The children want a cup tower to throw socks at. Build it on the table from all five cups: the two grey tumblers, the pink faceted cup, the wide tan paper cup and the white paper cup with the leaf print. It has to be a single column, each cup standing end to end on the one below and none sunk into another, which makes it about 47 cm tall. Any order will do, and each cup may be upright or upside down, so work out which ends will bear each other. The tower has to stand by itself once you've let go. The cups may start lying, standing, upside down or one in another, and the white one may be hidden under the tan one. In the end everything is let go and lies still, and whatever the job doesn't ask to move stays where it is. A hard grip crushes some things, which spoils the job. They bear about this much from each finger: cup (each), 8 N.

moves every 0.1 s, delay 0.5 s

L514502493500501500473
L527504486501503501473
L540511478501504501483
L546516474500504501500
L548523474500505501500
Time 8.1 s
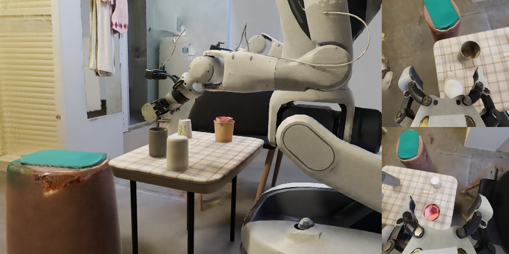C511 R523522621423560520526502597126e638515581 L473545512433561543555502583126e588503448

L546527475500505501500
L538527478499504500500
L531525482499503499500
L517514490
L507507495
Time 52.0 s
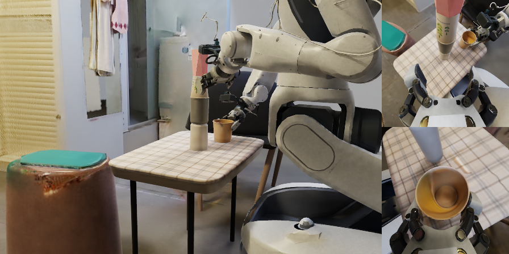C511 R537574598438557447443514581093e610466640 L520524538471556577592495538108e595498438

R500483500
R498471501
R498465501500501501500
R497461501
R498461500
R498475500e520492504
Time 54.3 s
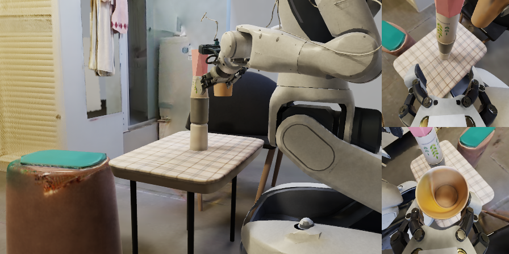C511 R534518593436558449448516584092e642448645 L520524538471556577592495538108e595498438

R485444485
R484452482501501502500
R480465475e468489504
R475473470e459489502
R473485465500501501500
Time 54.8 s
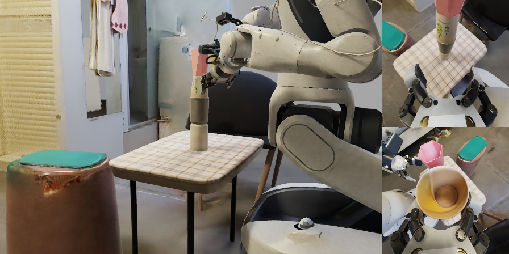C511 R529487586435558451450517585092e642444645 L520524538471556577592495538108e595498438

R472493465
R478499470
R483502478
R490501489
R497501496
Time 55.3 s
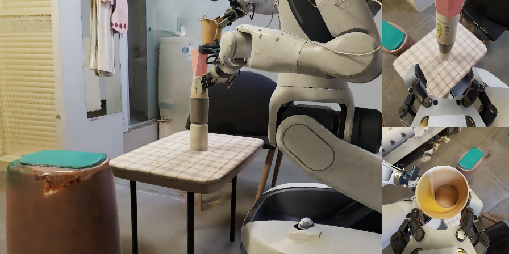C511 R517470574432557453452515587092e628438646 L520524538471556577592495538108e595498438

Re499505500
Re499505500
hold
hold
hold
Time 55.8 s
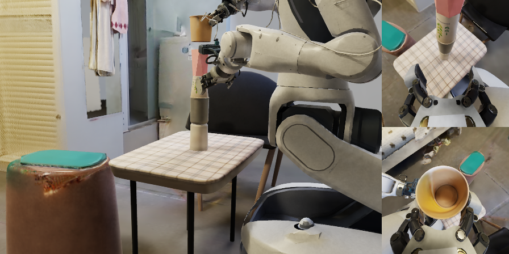C511 R510471564433557453452514586092e614435645 L520524538471556577592495538108e595498438

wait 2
R499504501
R499509500
R500512500
R500511499
R501510499
R501506499
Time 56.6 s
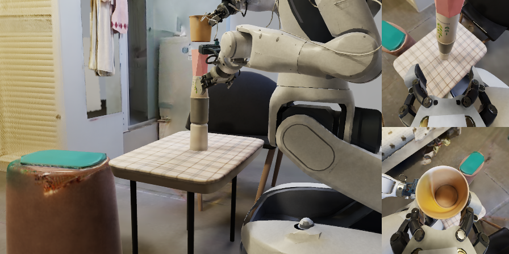C511 R510471564432556453452514587092e613436645 L520524538471556577592495538108e595498438

R501506499
R501507499
R501508499
R501506498
R501505498
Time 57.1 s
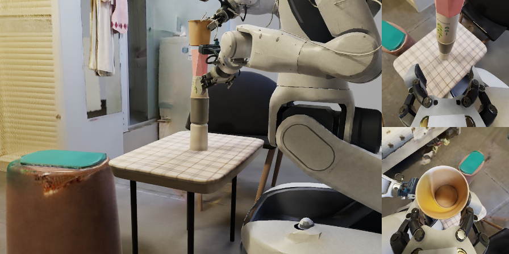C511 R510475564432557453452515587092e613437645 L520524538471556577592495538108e595498438

R501504499
R502503499
R501501499
R501501498
R501501498
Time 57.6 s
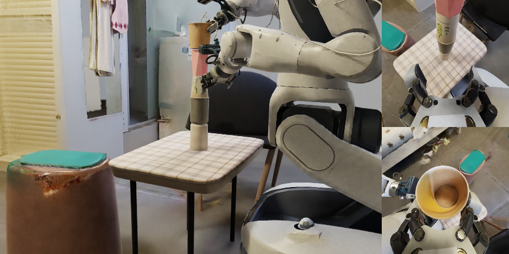C511 R509477564432556453452515587092e613438645 L520524538471556577592495538108e595498438

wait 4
R500500500500500500531
R500500500500500500531
R500500500500500500521
R500500500500500500505
hold
hold
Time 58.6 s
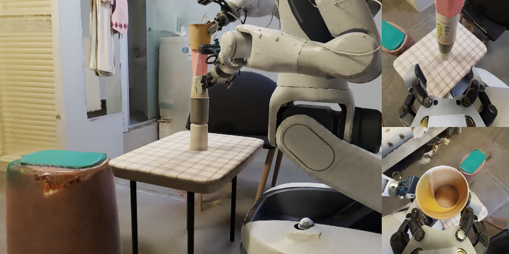C511 R510478564432557453452515587102e613438645 L520524538471556577592495538108e595498438

hold
R509492507
R519484513
R527473521
R532468524
R533465527
R534465526
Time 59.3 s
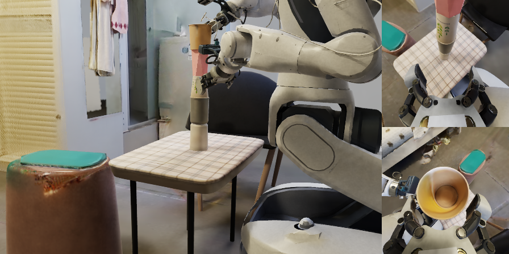C511 R512478565433557453452515586123e617438645 L520524538471556577592495538108e595498438

R530469523
R525474520
R513484511
R503493504
R500498500
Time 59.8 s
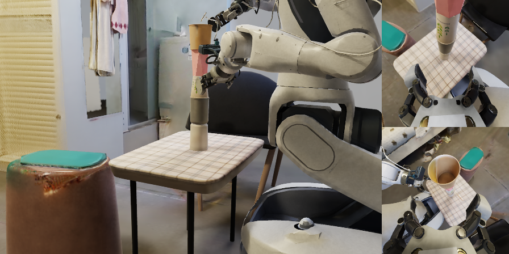C511 R528464576434558452452516586123e635439646 L520524538471556577592495538108e595498438

hold
hold
hold
hold
hold
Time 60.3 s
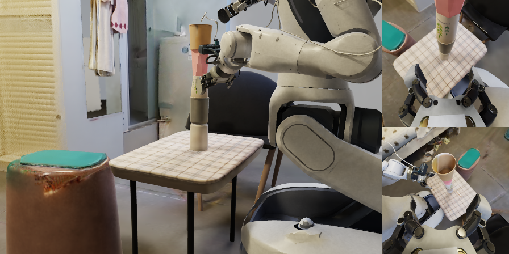C511 R534458581432557453452515587123e645442645 L520524538471556577592495538108e595498438

hold
hold
hold
hold
hold
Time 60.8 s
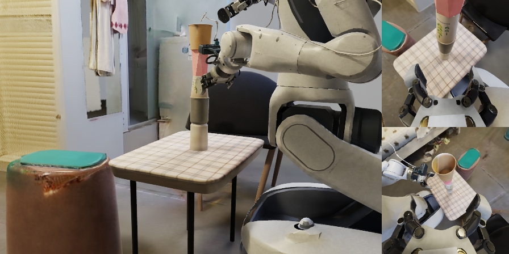C511 R534458581432557453452515587123e645442645 L520524538471556577592495538108e595498438

hold
hold
hold
hold
hold
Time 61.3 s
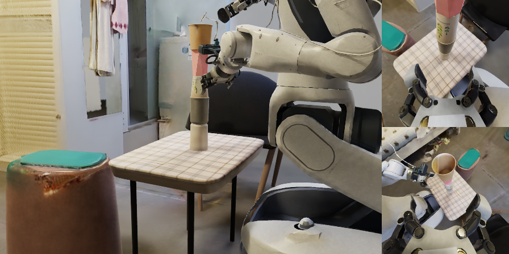C511 R534457581432557453452515587123e645442645 L520524538471556577592495538108e595498438

done
